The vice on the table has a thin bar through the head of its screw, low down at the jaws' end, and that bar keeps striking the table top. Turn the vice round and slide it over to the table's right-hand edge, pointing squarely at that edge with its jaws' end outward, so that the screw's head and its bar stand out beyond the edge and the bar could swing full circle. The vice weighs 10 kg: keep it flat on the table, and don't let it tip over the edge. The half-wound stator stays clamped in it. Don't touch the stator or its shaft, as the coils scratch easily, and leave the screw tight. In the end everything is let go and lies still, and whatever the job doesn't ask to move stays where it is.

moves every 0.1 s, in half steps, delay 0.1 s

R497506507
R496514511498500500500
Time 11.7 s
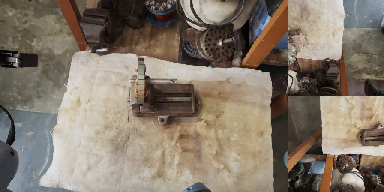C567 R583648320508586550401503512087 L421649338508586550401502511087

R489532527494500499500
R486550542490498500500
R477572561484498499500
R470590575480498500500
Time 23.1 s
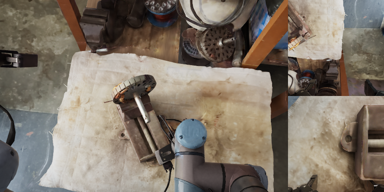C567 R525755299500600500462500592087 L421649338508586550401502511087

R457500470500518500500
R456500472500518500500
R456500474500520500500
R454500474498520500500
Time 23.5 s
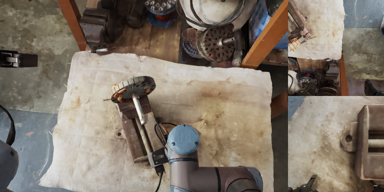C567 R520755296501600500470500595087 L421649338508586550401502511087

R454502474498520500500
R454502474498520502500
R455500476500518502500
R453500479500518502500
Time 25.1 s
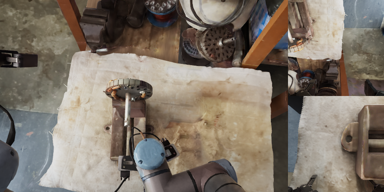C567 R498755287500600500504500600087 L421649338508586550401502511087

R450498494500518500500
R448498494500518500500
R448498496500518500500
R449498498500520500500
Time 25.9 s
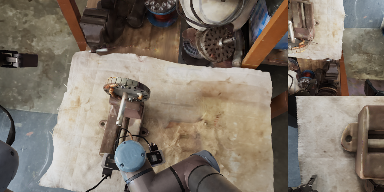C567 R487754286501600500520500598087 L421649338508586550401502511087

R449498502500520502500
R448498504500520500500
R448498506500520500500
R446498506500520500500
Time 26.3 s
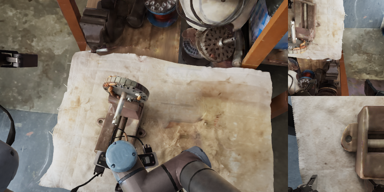C567 R481754286500600500528500596087 L421649338508586550401502511087

R447498508500520500500
R447498508500520500500
R449498508500518500500
R449498510500518502500
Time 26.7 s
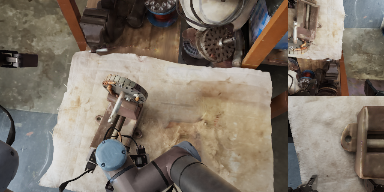C567 R475754287500600499536500593087 L421649338508586550401502511087

R449498512500518502500
R449496512502520502500
R448496514502520500500
R448496514502520500500
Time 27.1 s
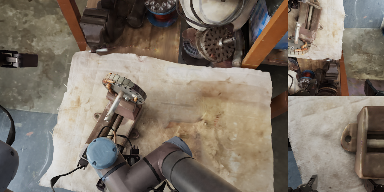C567 R470754288500600500544500590087 L421649338508586550401502511087

R448498516500520500500
R450498516500520500500
R451498518500520500500
R451498520500520500500
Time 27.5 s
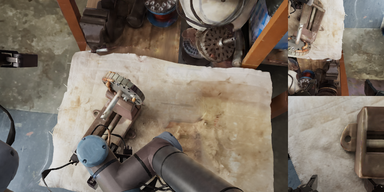C567 R464754289500600500552500586087 L421649338508586550401502511087

R451498520500520500500
R451498522500520502500
R451498522500520502500
R451498522500520502500
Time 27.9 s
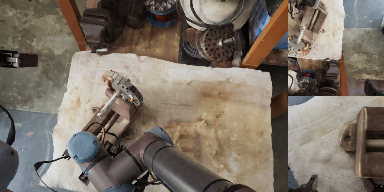C567 R458753292500600499560500580087 L421649338508586550401502511087

R453498521502518500500
R454498523502518500500
R454498525502518500500
R454498527502520500500
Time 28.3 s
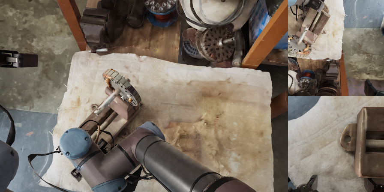C567 R453753294500600500565500576087 L421649338508586550401502511087

R455498529502520500500
R457498531502520500500
R457498531502520500500
R457498531502520500500
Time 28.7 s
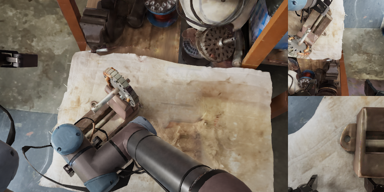C567 R448753297500600500571500570087 L421649338508586550401502511087

R459498530502520500500
R459498532502520498500
R460500534502520498500
R460500534502520498500
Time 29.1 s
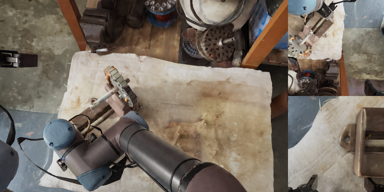C567 R444753300501600500577499564087 L421649338508586550401502511087

R460500536502520498500
R460500536502520498500
R462500536502520498500
R464500536504520497500
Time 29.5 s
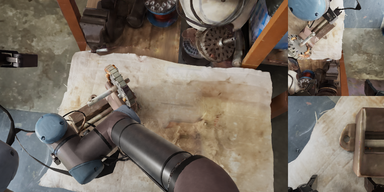C567 R439753304502600501582498557087 L421649338508586550401502511087

R465500538504520497500
R467500539504520497500
R467500541502520498500
R467500541502520498500
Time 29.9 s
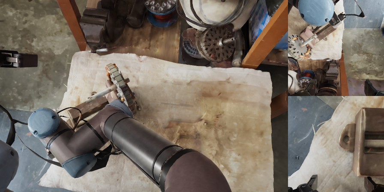C567 R435753309503600501587496549087 L421649338508586550401502511087

R467500541502520498500
R467500541502518498500
R470500543502518498500
R470500543502518498500
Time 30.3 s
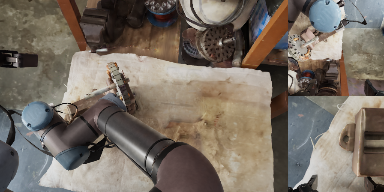C567 R431753313504600501591496542087 L421649338508586550401502511087

R472502544502520498500
R472502546504520497500
R475502548504520497500
R475502548504520497500
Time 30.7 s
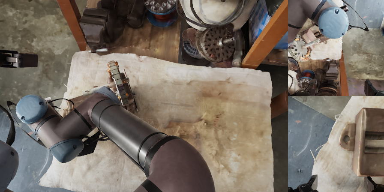C567 R428753317505600501594495535087 L421649338508586550401502511087

R477502547502520498500
R479502547502520498500
R481502547502520498500
R482502544502518498500
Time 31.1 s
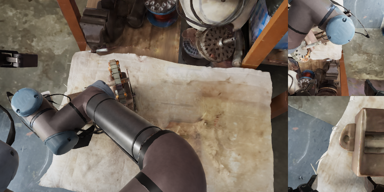C567 R425753323506600501596493527087 L421649338508586550401502511087

R484502542502518498500
R485500540502516498500
R487500537502514498500
R490502534502512498500
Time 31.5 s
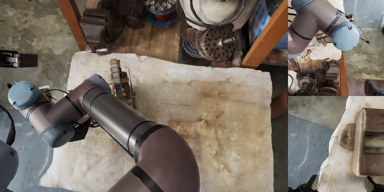C567 R423753328508600501598492519087 L421649338508586550401502511087

R490502533502512498500
R492502530502510498500
R493502528502510498500
R494502524500508498500
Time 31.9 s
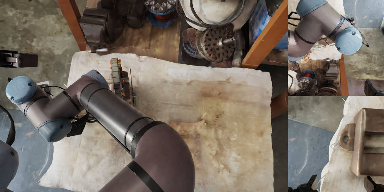C567 R422753330508600501599492515087 L421649338508586550401502511087

R496502521500508500500
R494490513500510500500
R495478505502514498500
R494470499502516498500
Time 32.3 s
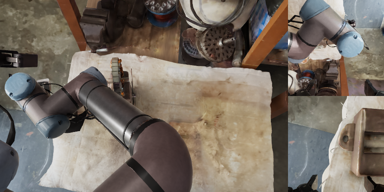C567 R421753332509600500599491511087 L421649338508586550401502511087

R493474497502512498500
R495478495502508500500
R495488497
R498492498
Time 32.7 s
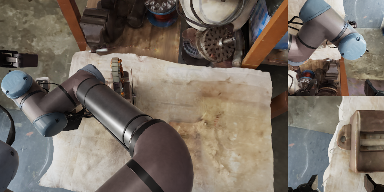C567 R421750332509600500599491506087 L421649338508586550401502511087

R498496498
hold
hold
hold
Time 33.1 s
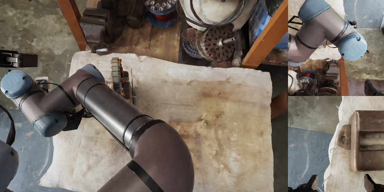C567 R420749332509600501599491505087 L421649338508586550401502511087

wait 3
R500500500500500500460 L497504505498496500460
R498500500500500500460 L493508507498494498460
R493498497500504500460 L485522519495484497460
R489498496502508502490 L477534529491476496490
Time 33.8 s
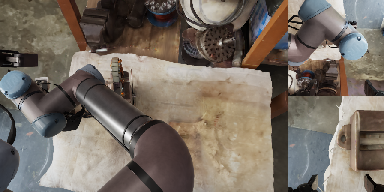C567 R420749332509600501599491505074 L420649338507587550400503509078

R483496497507520507460 L469552541489464494460
R479494496511530512460 L461570550484454493460
R476494501518546517460 L454590558480442490460
R473492505523558522460 L451606563477434488460
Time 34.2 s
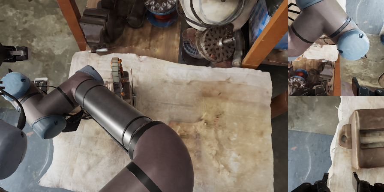C567 R418748332507600503600493498041 L417654343503588547400505496044

R479496516528570527464 L449626563475426487460
R485500525530580531478 L449642563473420487471
R496504531533588534491 L452658558471414485485
R505508534536594536493 L456672556469408486492
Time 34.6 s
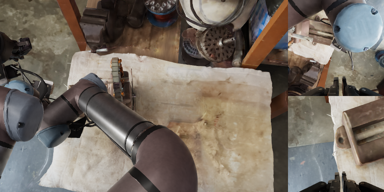C567 R416748333499599513595505471004 L412668350495593537406509467006

R514510532538600537500 L461684550468404484500
R520512529538602539500 L468692545466402484500
R523514526538602539500 L477698537466400482500
R525514524538600539500 L484702532466400482500
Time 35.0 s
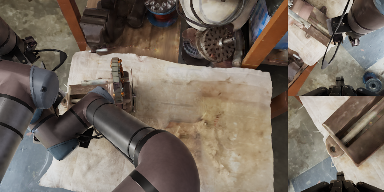C567 R417749338493594533570528434000 L407693357490598519430507428001

R524516520536594536500 L492704524466402482499
R525518515533588534500 L500702520466402484499
R523516512530578529500 L509698515466406484499
R520516510525568526500 L516692511469408486499
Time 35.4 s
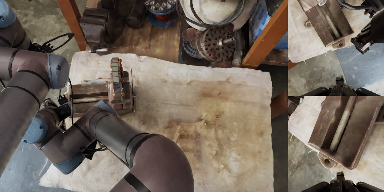C567 R419751340495588547539545420000 L406714360493600503461500408001

R516514507520554520500 L526680507471414485499
R513512506515540515500 L533668504473420487499
R509508502510526510500 L543650502475428489499
R506506501505516505500 L549634501477436488499
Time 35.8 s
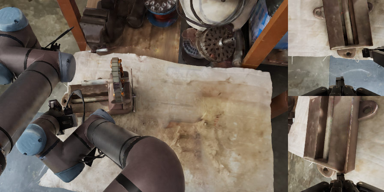C567 R421752341499583556515555418000 L409736362500599490496490401001

R504506499503508504500 L555608499480446492499
R502506500 L559586499484456493499
R502504500 L551560500489468494499
R502504500 L545540501491478496499
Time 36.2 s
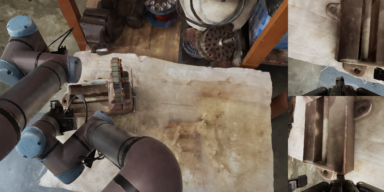C567 R422752341500582558510557419000 L415749362508598482519481404001

L531524500495488497499
L520514500498494498499
L513506502
L506504501
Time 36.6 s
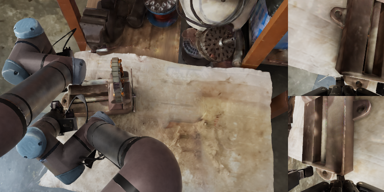C567 R422753341500582558509557419000 L420753362510597480525478406001

L504502499
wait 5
R505498503 L504500499
R512498508 L510500498
R514498508 L512500498
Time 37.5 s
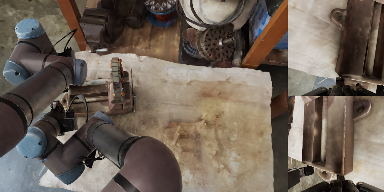C567 R422753341500582557510557418000 L420753362511597480525478406001

R516498507 L512500500
R513496506 L512498500
R511496502 L510496500
R509496502 L508496500
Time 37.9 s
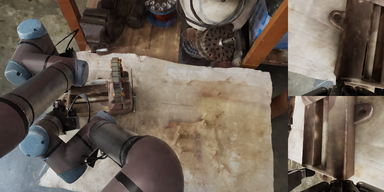C567 R424753342500582557510557418000 L422754362510597480525478406001

R508496500 L509496502
R509496502 L507494503
R507498503 L507496503
R507498503 L505496503
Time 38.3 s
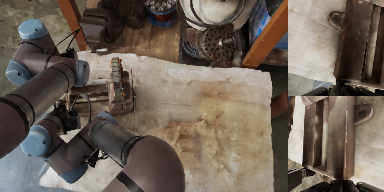C567 R425753342500582557510557418000 L422754362510597480525478406001

R505498503 L504496501
R505498503 L502496502
R505498503 L502496502
R504498501 L502496502
R504498501 L502496502
R504498501 L502496502
R504498501 L502496502
R502498502 L502496502
R503498504 L502496502
R503498504 L502496502
R502498502 L502496502
R502498502
hold
R502498502
R505498503 L502498502
R507498503 L505498503
R509498502 L507498503
R511496504 L509496502
R513496504 L511496504
R515496503 L513496504
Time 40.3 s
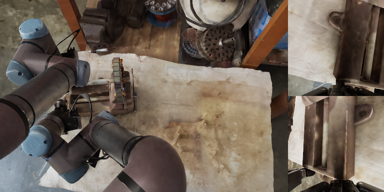C567 R425753342500582557510557418000 L423753362510597480525478406000

R517496503 L517496503
R519496504 L519496504
R523496504 L521496504
R523496504 L521496504
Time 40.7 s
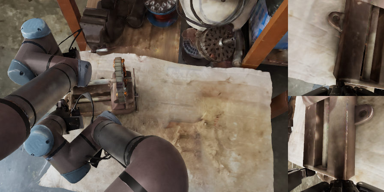C567 R427752342500582557510557418000 L425753362510597480525478406000

R525496505 L524496506
R527496505 L526496507
R530498506 L528496509
R532498506 L530496508
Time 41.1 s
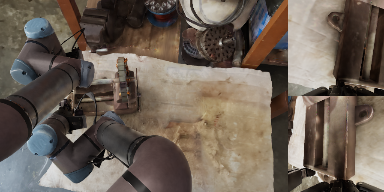C567 R429752343500582557510557418000 L427753362510597480525478406000

R534498508 L533498510
R536498507 L534498510
R540498508502504498500 L541500510
R545498510 L545500510
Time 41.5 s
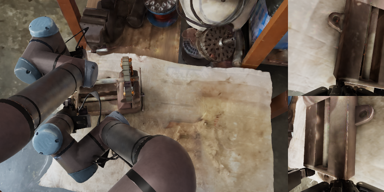C567 R433752343500582557510557418000 L431752363510597480525478406000

R547498511 L547500511500502500499
R549498511 L549498511
R551496510500504500500 L551498510
R547498509 L547498509500504500499
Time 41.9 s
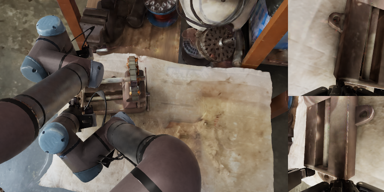C567 R438752344501582558509557419000 L436752364510598480525478406000

R547496509 L547498509
R547498509 L547500511
R547498509 L549500511
R549498511500504500500 L549500511
